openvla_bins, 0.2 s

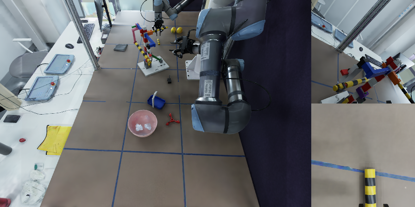R 30 -748 1671, 2 73 68, -99 10 -7, 32. L 110 -383 1042, -75 -25 61, 18 -97 -18, 43. Camera 1016, -2 -58 -82

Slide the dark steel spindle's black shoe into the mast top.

128 128 128 128 128 128 93 132 128 141 122 131 128 126
